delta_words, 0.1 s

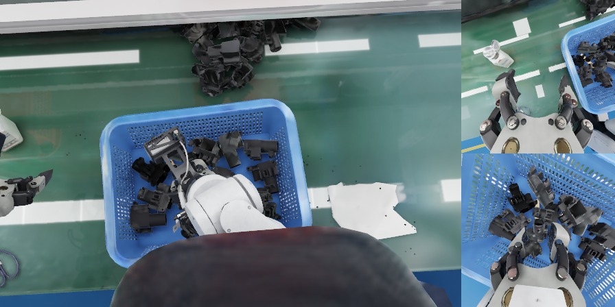R -87 901 171, -33 87 36, 83 9 55, 44. L -364 788 168, 15 75 65, 97 0 -23, 82. Camera 1004, 0 97 24, 100 0 0

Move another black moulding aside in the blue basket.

R left 4 down 13 near 2 tipaway 1 cw 2 tipright 3 close 3 L right 0 open 2
